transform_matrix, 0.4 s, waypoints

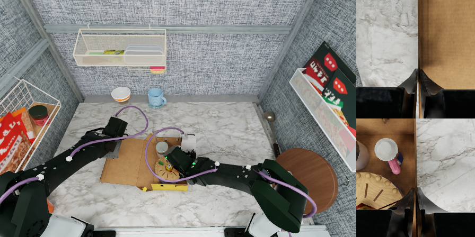R 302 -74 71, 78 -7 -62, -6 -100 5, 4. L 317 279 110, 50 33 -80, -4 -91 -40, 3. Camera -76 -17 806, 65 -2 -76, -2 -100 1
right matrix: 0.617 -0.056 0.785 0.302 0.004 -0.997 -0.074 -0.074 0.787 0.049 -0.616 0.071; gripper: 0.004
left matrix: 0.865 -0.039 0.501 0.317 -0.234 -0.914 0.332 0.279 0.445 -0.404 -0.799 0.110; gripper: 0.003

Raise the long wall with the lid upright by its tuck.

right matrix: 0.616 -0.057 0.786 0.302 0.002 -0.997 -0.074 -0.074 0.788 0.047 -0.614 0.071; gripper: 0.000
left matrix: 0.857 -0.035 0.514 0.317 -0.267 -0.883 0.387 0.263 0.440 -0.469 -0.766 0.138; gripper: 0.000
